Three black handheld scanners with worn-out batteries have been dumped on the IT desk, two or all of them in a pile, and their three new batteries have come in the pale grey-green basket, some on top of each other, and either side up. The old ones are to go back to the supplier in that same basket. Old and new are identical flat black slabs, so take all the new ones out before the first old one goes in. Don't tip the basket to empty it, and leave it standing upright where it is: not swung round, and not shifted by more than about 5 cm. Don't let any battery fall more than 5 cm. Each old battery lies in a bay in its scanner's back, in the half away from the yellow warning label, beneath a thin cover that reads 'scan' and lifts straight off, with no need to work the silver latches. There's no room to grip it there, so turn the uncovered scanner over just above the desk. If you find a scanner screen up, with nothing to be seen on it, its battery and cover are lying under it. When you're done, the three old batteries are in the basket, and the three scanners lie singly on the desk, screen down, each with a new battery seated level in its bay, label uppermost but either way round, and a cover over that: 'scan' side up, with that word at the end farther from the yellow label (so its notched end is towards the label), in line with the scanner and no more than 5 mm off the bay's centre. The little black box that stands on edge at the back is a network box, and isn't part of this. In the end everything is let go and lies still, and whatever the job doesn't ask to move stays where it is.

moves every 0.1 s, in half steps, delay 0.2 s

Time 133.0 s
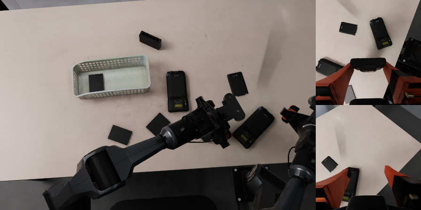C574 R607735301534582547580500441085 L543745304535591521548502412074

L518474499503500488490
L514476499501500490490
L508480499500500494490
L506484499
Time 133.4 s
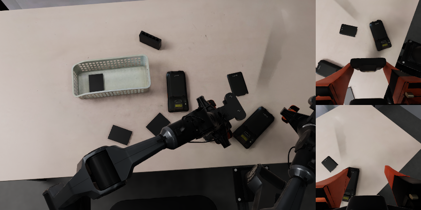C574 R607735301534582547580500441085 L544745304538590522548501412074

L504488500
L502492500
L502496500
hold
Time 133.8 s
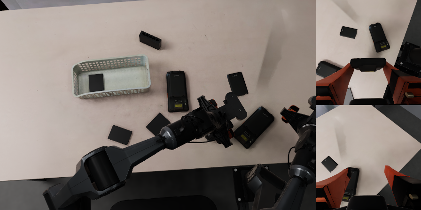C574 R607735301534582547580500441085 L545743304539589522548500412074

hold
hold
L498504498
L498504498
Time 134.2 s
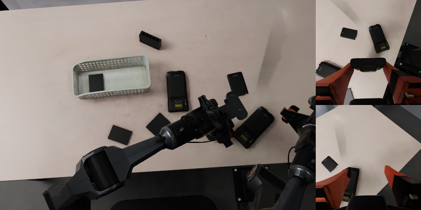C574 R607735301534582547580500441085 L545742304540589522548500412074

L498504500
L498504500
L498504500
L498504500
L487508493507500489490
L475514488514500477490
L461518481523500462490
L459514481528500450490
L454506476533500441490
L448508472533500439490
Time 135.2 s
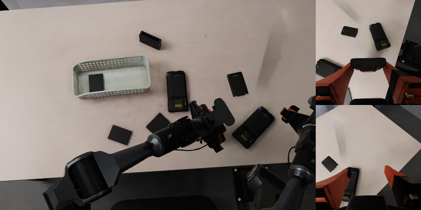C574 R607735301534582547580500441085 L538745301552580530549500413074

L442518471531500438490
L440526469531502438490
L448526474524502450490
L453522480519502459490
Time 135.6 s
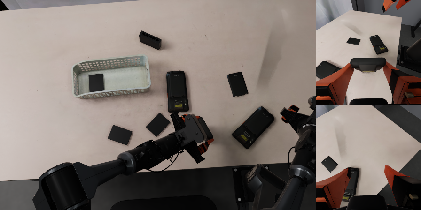C574 R607735301534582547580500441085 L531746297573554541549500413074

L473516488510500477490
L485512493505500488490
L492510495
L494508498
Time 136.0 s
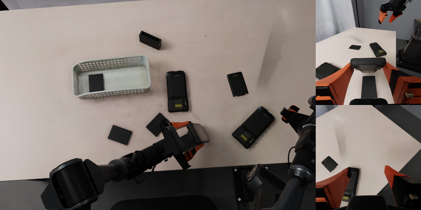C574 R607735301534582547580500441085 L525748294583533545548499413074

L496508498
L496508500
L496508500
L496508500
